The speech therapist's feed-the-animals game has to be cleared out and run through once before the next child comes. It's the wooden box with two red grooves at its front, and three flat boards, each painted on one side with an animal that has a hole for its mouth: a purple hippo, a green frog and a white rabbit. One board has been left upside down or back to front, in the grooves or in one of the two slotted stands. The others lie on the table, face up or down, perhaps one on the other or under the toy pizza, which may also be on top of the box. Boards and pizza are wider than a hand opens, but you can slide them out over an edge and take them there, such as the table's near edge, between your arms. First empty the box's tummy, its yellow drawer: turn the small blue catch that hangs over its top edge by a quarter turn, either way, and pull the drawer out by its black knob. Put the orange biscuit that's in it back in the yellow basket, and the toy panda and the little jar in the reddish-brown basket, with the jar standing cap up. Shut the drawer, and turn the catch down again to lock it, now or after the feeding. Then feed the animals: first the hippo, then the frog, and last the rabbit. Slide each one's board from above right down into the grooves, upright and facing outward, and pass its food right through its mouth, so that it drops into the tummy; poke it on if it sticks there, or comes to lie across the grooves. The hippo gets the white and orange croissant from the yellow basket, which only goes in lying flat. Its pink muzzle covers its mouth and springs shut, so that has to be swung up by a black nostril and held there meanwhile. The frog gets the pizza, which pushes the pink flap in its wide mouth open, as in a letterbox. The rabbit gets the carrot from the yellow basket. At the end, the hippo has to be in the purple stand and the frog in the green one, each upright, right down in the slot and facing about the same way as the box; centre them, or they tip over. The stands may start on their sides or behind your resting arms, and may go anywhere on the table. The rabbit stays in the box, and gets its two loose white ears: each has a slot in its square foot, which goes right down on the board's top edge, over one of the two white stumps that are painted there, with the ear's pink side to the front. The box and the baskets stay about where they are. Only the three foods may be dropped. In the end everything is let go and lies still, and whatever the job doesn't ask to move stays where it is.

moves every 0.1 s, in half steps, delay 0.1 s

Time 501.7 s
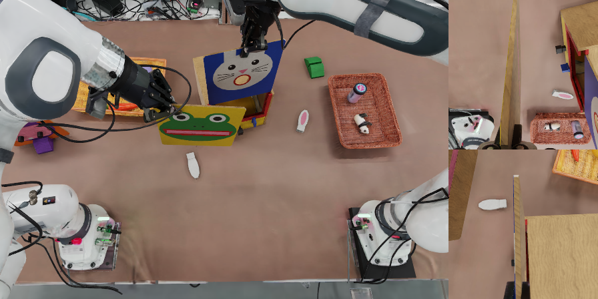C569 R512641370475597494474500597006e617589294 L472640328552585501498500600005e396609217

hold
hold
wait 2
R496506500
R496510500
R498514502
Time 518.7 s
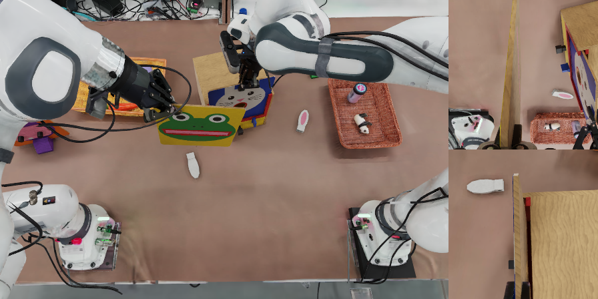C569 R512680370478597492473502596006e614590297 L472640328552585501498500600005e396609217

hold
hold
hold
hold
hold
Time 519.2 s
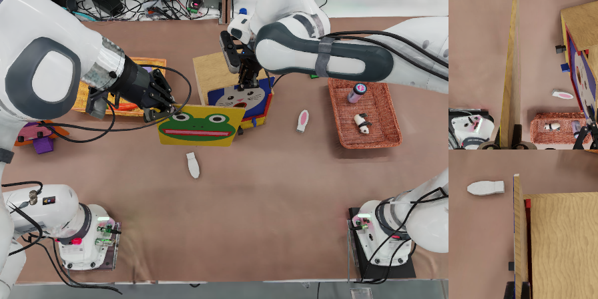C569 R512680370477597491473502596006e614590297 L472640328552585501498500600005e396609217

R498500502500500498524
R498500502500500498524
R498500502500500498524
R500502500498500498514
hold
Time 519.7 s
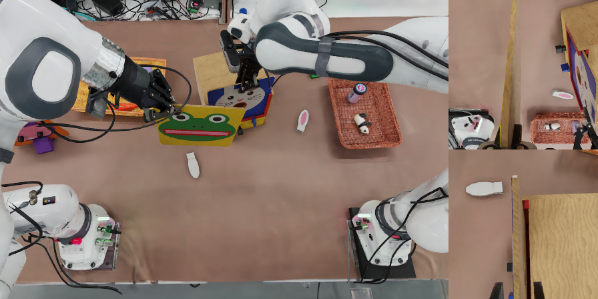C569 R512680370477597492473502596030e614590297 L472640328552585501498500600005e396609217

hold
hold
hold
hold
R502498498
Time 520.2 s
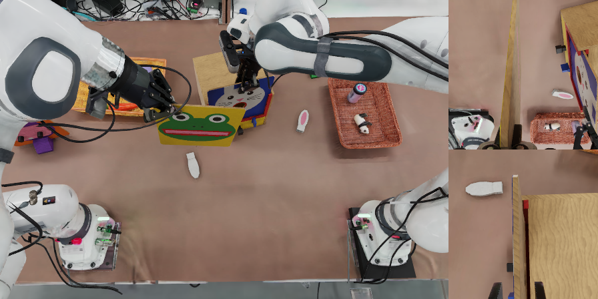C569 R511680371477597492473502596030e614590297 L472640328552585501498500600005e396609217

R502498498
hold
hold
hold
R502500500
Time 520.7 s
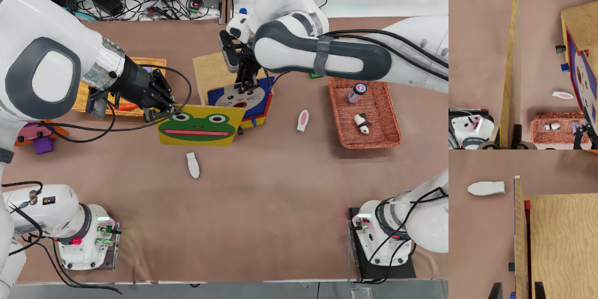C569 R512680370478597491473503596030e614590297 L472640328552585501498500600005e396609217

hold
R510466502
R518430506
R518396502502504500515
R520372494502506502515
R508364470502510506515
R497364450502514508500
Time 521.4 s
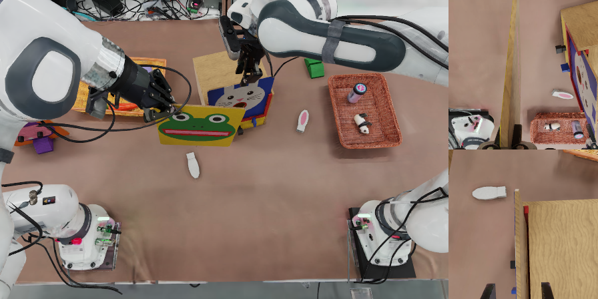C569 R512667371477597490474503596043e615590296 L472640328552585501498500600005e396609217

R487370432502516508500
R477378418502518510500
R471384410500518510500
R471390406500518512500
R471396402500520512500
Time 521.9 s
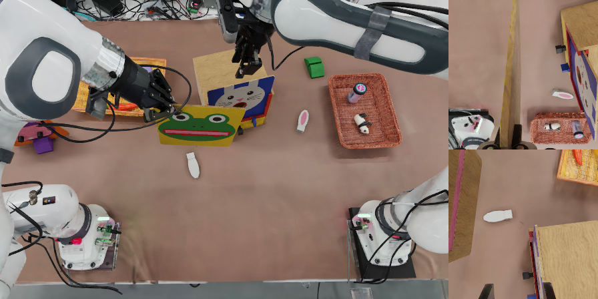C569 R507644360471596494483501599045e620587289 L472640328552585501498500600005e396609217

R471400400500520512500
R473406392500520512500
R473410388500520512500
R487440420500516510500
R499466454502510506500
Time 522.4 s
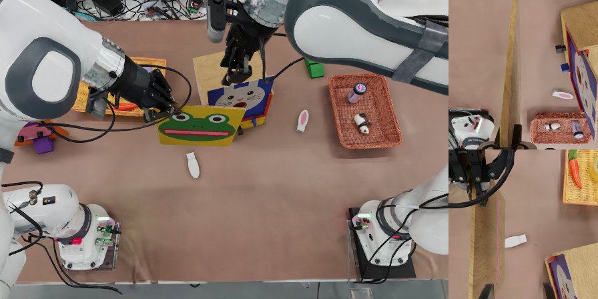C569 R499626342463593497495501600045e624585283 L472640328552585501498500600005e396609217

R508488484502506502500
R512502500
R510506500
R510506500
R510506500
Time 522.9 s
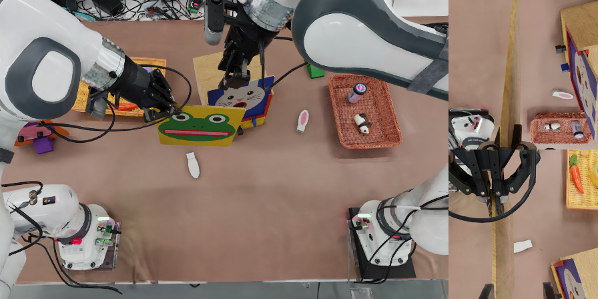C569 R498622338462592497497502600045e626585281 L472640328552585501498500600005e396609217

R510504500
R510500500
R508498500
R506496500
hold
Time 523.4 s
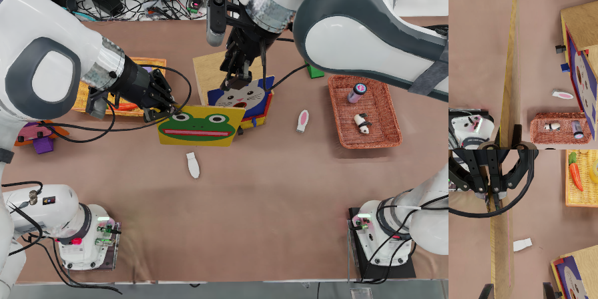C569 R500623338462592498498501600045e627584280 L472640328552585501498500600005e396609217

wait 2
R496502504
R496502504
R496502504
R496502504
R496502502
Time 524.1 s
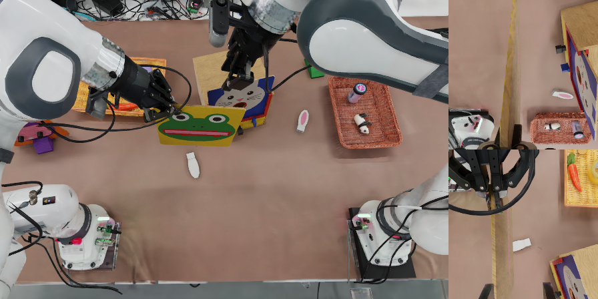C569 R500623337462592499498501600045e628584279 L472640328552585501498500600005e396609217

R496500502
R494522480
R495542458
R497542458
R499550456500500502500
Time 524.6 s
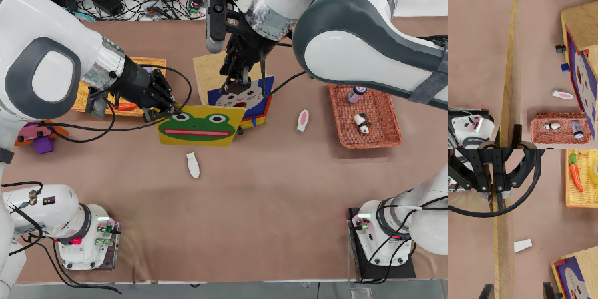C569 R498626335462592499498501600045e628584279 L472640328552585501498500600005e396609217

R500548460
R504540466
R502540472
R500534478
R496530484
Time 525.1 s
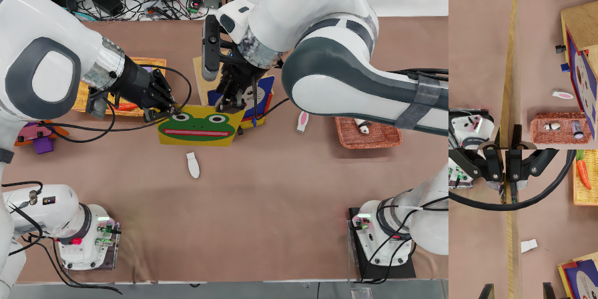C569 R496636330462592499498500600045e629584277 L472640328552585501498500600005e396609217

R496524486
R496516488
R496512490
R494510490
R492512490
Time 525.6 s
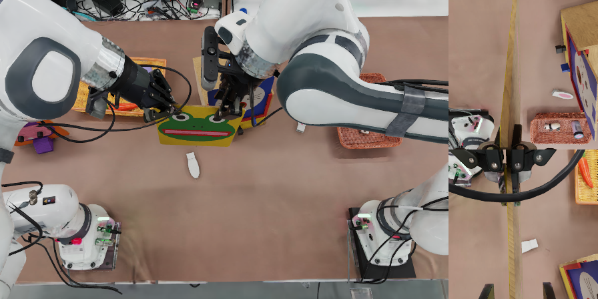C569 R496640330462592500498499600045e629584276 L472640328552585501498500600005e396609217

R492514490
R490514490
R492510492
R492504492
R492500494
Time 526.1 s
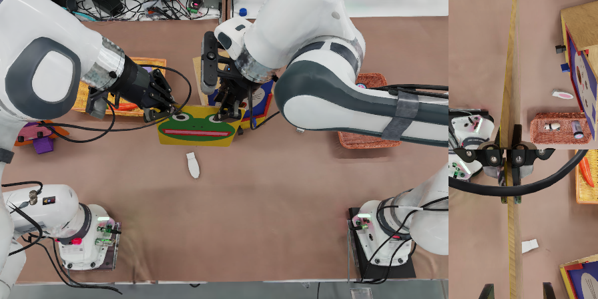C569 R495643329462592500498499600045e629584276 L472640328552585501498500600005e396609217

R492500494
R492498494
R492500494
R492500494
R494500496
R496500500
hold
